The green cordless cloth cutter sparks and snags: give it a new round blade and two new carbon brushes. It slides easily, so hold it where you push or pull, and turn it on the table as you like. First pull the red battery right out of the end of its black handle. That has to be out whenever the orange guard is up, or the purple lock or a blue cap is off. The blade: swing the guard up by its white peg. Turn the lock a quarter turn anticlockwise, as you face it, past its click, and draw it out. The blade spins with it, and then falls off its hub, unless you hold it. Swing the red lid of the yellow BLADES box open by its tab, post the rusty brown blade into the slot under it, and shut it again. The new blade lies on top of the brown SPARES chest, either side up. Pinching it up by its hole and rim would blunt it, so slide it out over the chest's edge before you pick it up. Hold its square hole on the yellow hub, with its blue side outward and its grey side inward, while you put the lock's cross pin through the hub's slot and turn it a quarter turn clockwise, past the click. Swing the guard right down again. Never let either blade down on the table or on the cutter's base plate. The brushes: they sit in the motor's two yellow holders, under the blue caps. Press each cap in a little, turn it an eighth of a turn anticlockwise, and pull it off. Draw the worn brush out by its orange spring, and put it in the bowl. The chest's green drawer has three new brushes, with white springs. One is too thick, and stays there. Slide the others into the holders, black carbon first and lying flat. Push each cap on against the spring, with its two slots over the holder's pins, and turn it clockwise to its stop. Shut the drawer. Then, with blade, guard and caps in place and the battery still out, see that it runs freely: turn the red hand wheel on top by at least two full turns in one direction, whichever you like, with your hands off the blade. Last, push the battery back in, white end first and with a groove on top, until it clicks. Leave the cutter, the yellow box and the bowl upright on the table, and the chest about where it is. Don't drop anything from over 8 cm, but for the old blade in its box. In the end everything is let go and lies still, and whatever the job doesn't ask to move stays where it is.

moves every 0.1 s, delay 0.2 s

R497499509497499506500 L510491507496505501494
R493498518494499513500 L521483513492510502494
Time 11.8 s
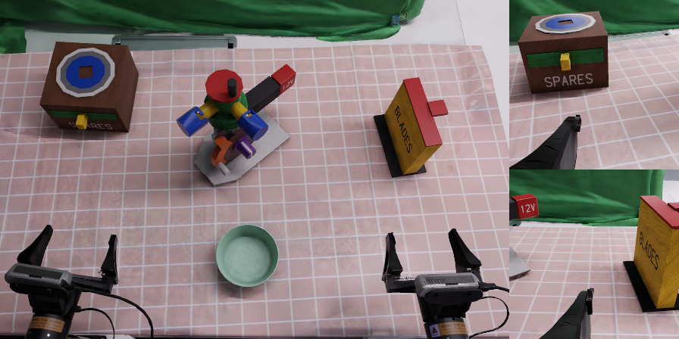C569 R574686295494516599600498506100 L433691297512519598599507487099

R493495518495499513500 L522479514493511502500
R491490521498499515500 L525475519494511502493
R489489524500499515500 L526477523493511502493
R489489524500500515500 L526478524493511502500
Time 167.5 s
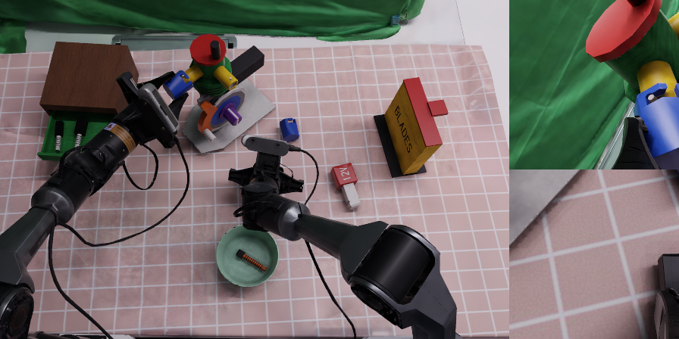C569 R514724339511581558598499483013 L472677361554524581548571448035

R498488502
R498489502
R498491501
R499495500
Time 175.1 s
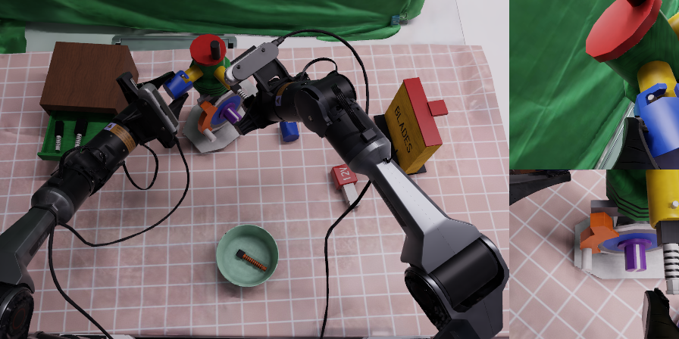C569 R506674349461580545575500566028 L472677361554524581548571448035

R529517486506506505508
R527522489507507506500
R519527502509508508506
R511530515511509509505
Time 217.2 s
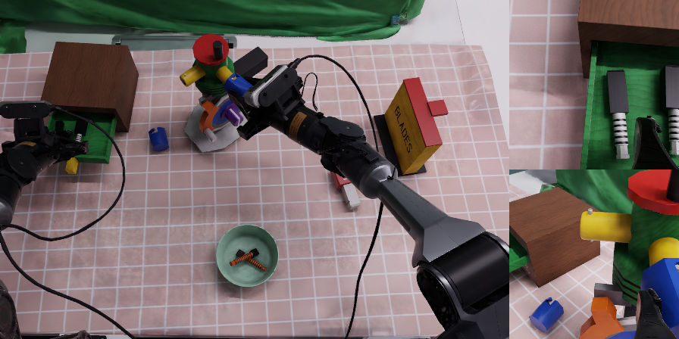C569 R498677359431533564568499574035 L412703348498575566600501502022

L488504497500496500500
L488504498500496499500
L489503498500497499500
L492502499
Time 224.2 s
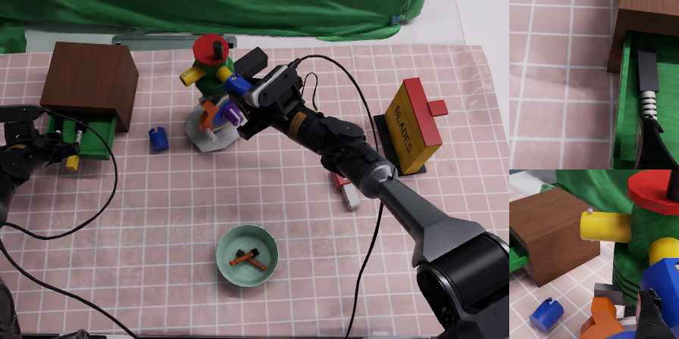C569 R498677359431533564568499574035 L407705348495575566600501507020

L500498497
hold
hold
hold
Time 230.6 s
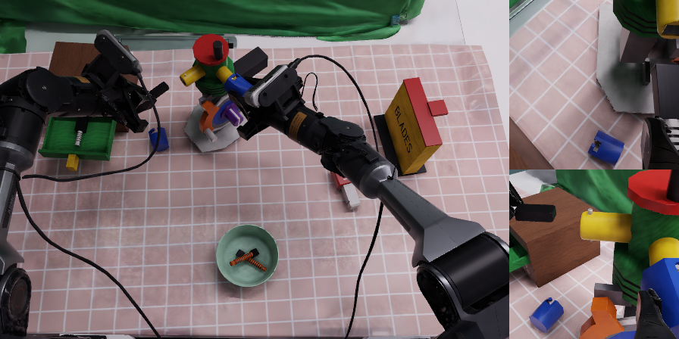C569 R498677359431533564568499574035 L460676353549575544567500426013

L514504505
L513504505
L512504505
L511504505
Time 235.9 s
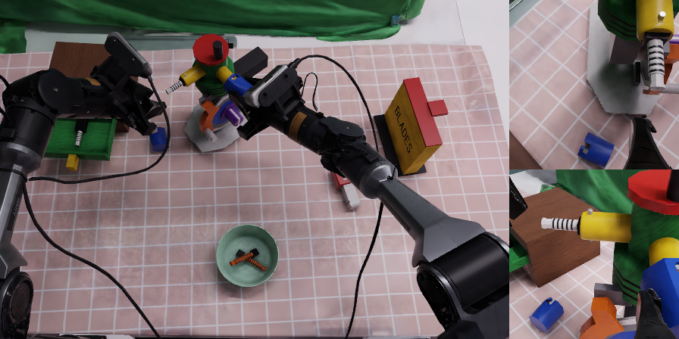C569 R498677359431533564568499574035 L462676350547577544567501426027

L471512479505484503500
L474518482507482503495
L475523483508479503500
L482516490507484501500
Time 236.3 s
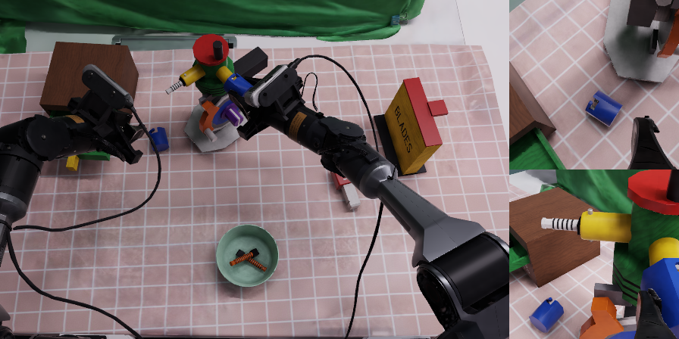C569 R498677359431533564568499574035 L453680341537576553577507437023

L485518494509484500500
L485521496511482500500
L479526493512480499492
L473526492514480498492
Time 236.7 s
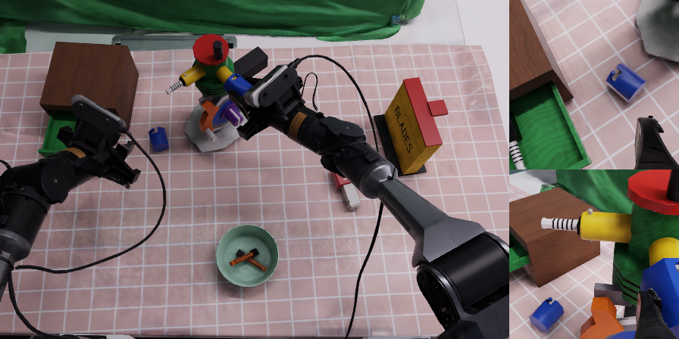C569 R498677359431533564568499574035 L447688337524573564587513452020

L478517494512486497500
L479514491511489496500
L476513488511491496500
L471516484510490496500
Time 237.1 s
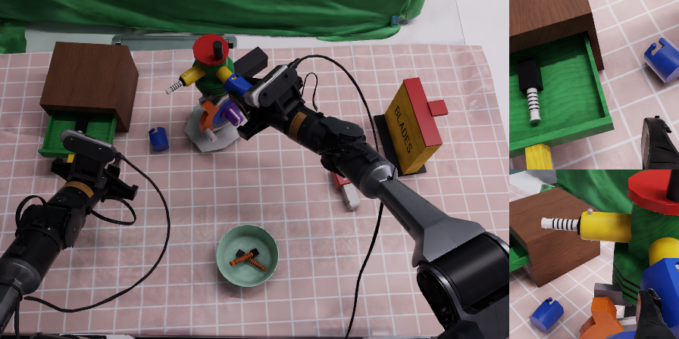C569 R498677359431533564568499574035 L440698333511566574594517472013

L468517484509490494494
L467517485509491493494
L470516485508493491500
L469513495508495489496
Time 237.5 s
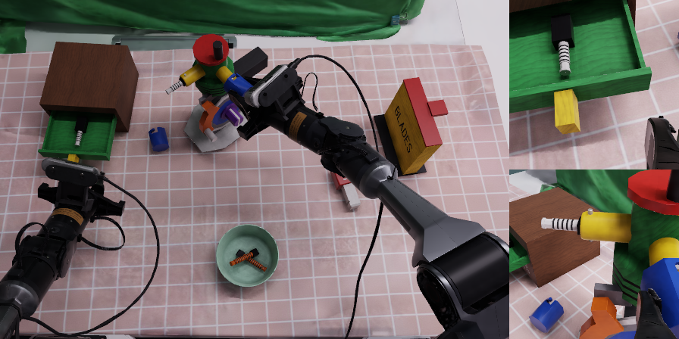C569 R498677359431533564568499574035 L430705328504560580597515484007

L466511504508495487500
L470507509507496487500
L484504514505498491500
L495502520503500495500
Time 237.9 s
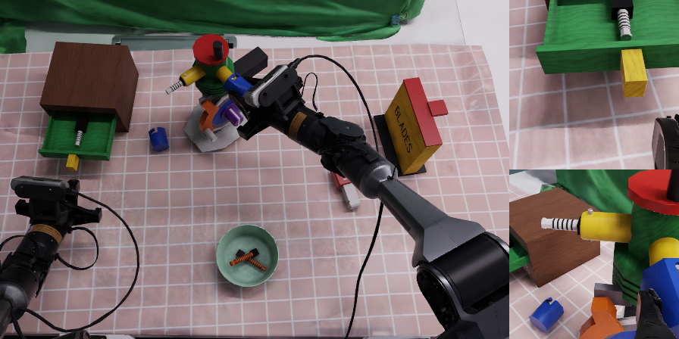C569 R498677359431533564568499574035 L418710326503553585600506493000

L500499530503500498500
L501498536
L501496541
L500496541
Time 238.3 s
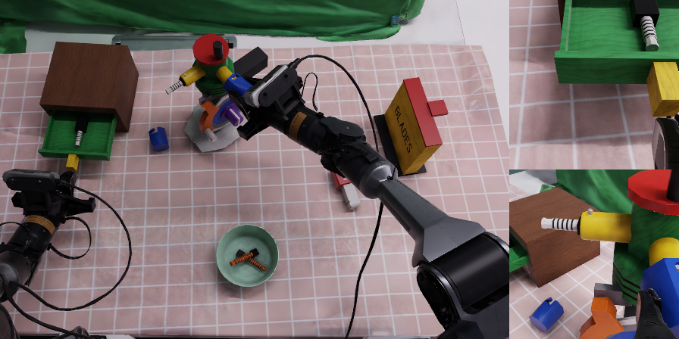C569 R498677359431533564568499574035 L416712333506551586600500493000

L500496533
L500497528
L500497524
L500497522
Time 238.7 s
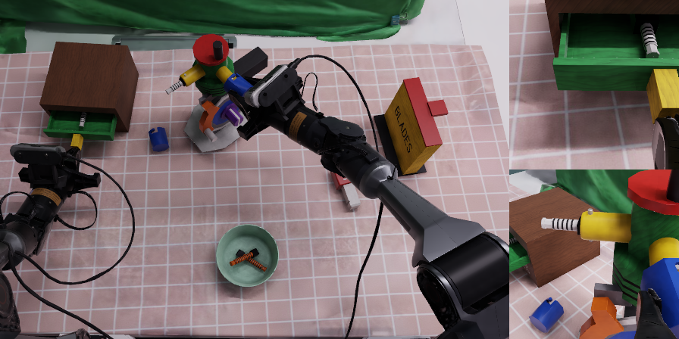C569 R498677359431533564568499574035 L417712345506551586600500493000

L499497519
L499497516
L499497513
L499497512
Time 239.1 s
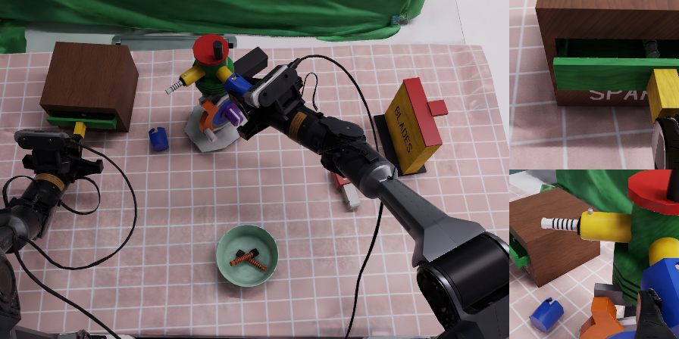C569 R498677359431533564568499574035 L417712351506551586600500493000

L499497511
L499497512
L499497511
L499497508
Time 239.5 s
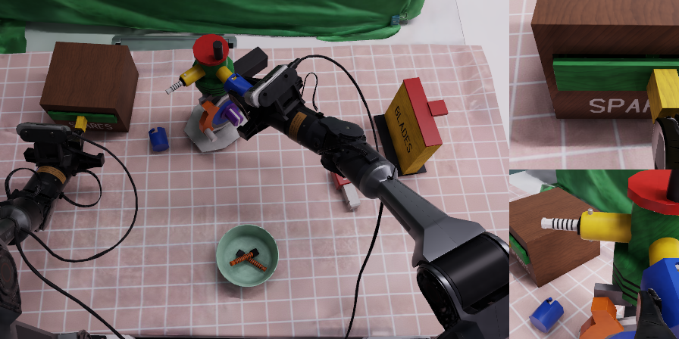C569 R498677359431533564568499574035 L417712354506551586600501493000

L499498505
L499497503
L499497503
L499497504
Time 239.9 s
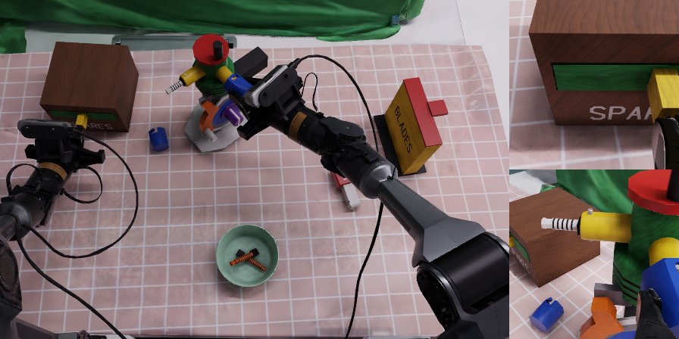C569 R498677359431533564568499574035 L417712355505551586600501493000

L499497504
L499497503
L499497503
L505496490502499498514
L512494476503499497507
L514494472503499497500
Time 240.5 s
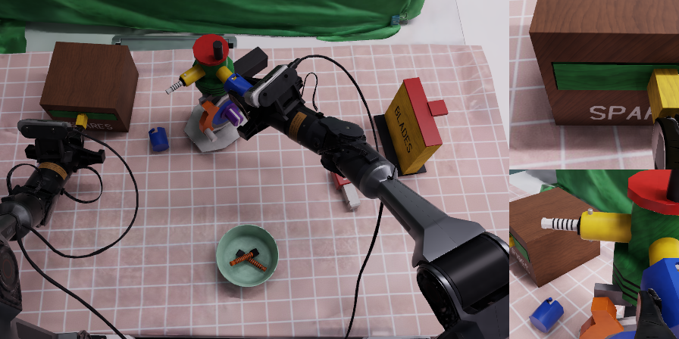C569 R498677359431533564568499574035 L417712355505551586600500494002

L524500479504497497511
L532506488506495497514
L536510493507493497507
L535510491506491498515
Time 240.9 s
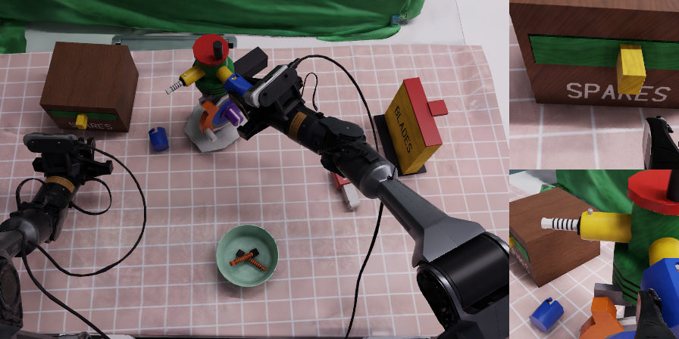C569 R498677359431533564568499574035 L424711349506548587600496496014

L534509487505490500515
L532508485505490501508
L531507484504489503516
L531506484504488503516
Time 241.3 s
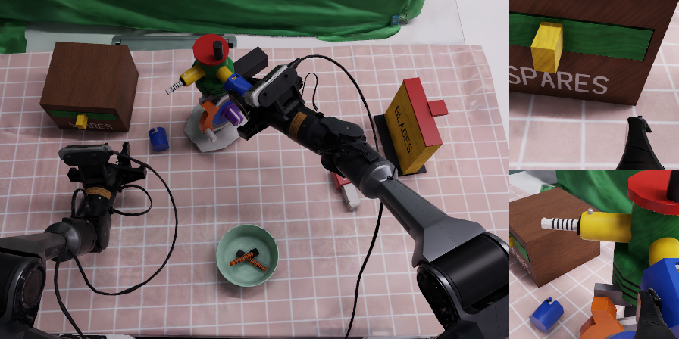C569 R498677359431533564568499574035 L438714347500542591600493503032

L528505485503488504508
L517501491503491503500
L511503499503492503512
L509506505502493503512
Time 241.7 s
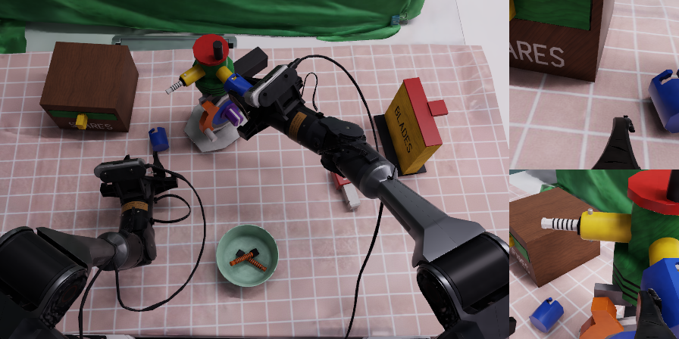C569 R498677359431533564568499574035 L450716343489539592599495514047

L510507507502493503506
L508506506502494503500
L506505504501495503500
L504504503501496503500
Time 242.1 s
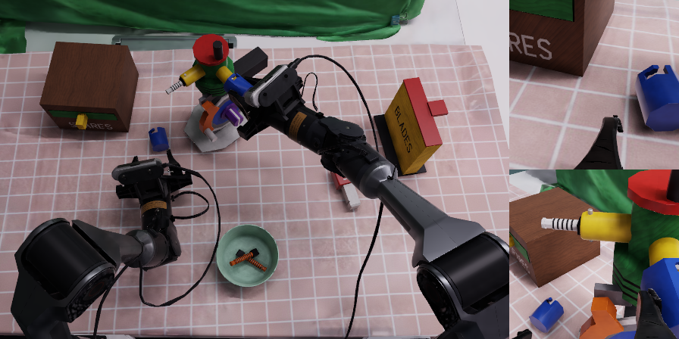C569 R498677359431533564568499574035 L454719344481536591598497522059

L503503503501497503500
L503503503501497503500
L503503503501497503500
L503502502501498502500
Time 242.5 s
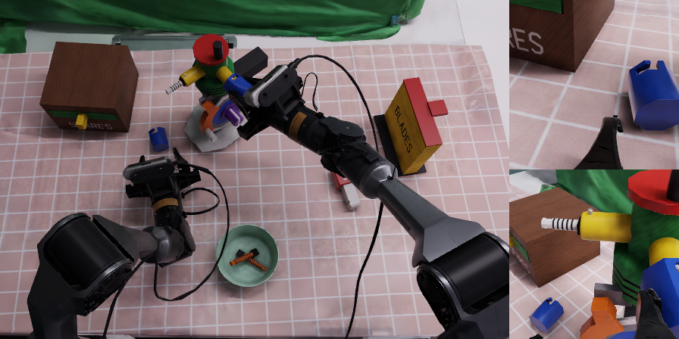C569 R498677359431533564568499574035 L456720346476536590597498526059

hold
hold
L498498500
L497498500
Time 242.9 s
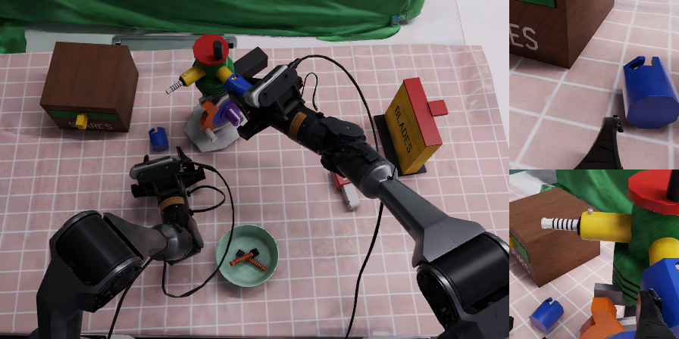C569 R498677359431533564568499574035 L458722347474535590596498528059

L498499500
L498499499
hold
hold
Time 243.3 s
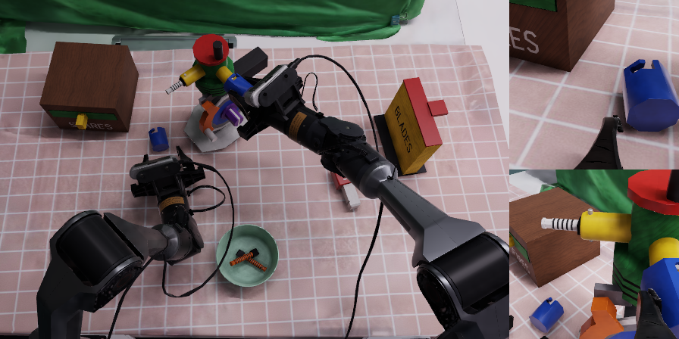C569 R498677359431533564568499574035 L458721347474534590596499529059

hold
L495505509
L492509520500502500500
L491511527
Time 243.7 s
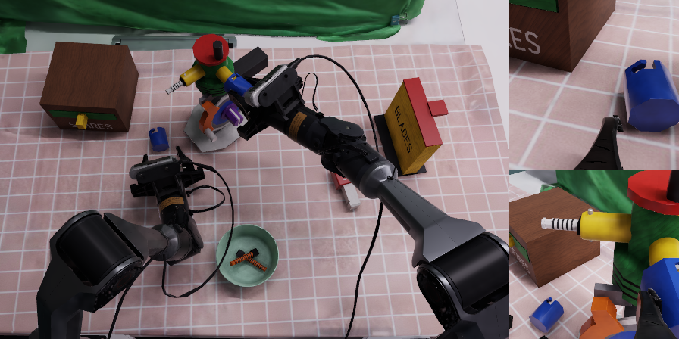C569 R498677359431533564568499574035 L457721347474534590596499528059

L494510528
L498508523
L500506514
L502504507
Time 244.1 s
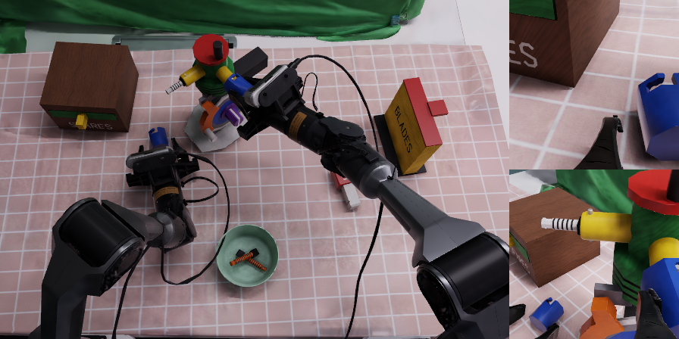C569 R498677359431533564568499574035 L454724354474533591596502527059

L502502504
L502502503
L502502503
L502501503
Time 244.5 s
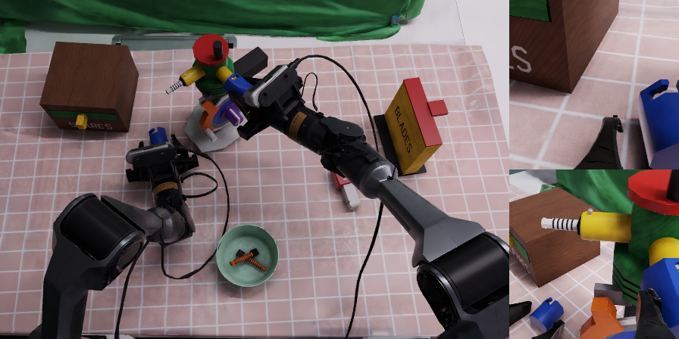C569 R498677359431533564568499574035 L454725356475533591596502526059

L502501502500500498460
L501501501500500499460
L501501501500500500460
L500500500500500500466
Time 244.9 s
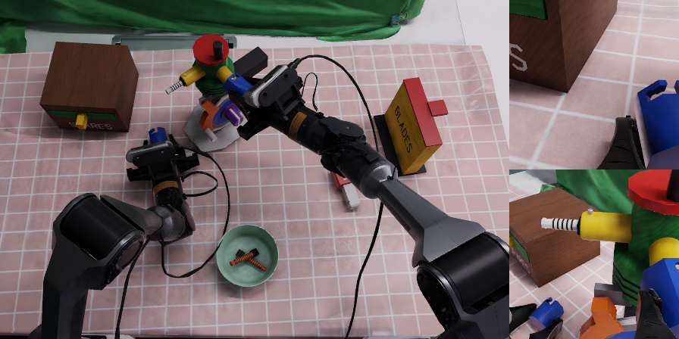C569 R498677359431533564568499574035 L454725356475534591596500526040

L500500500500500500466
L500501500500500500466
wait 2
L499487499
L499474499
L498476499
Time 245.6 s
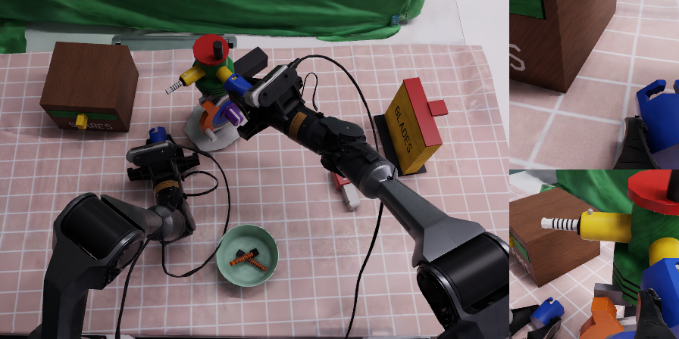C569 R498677359431533564568499574035 L455725357475534591596500526035

L497484498
L496493498
L497496498
L497496498
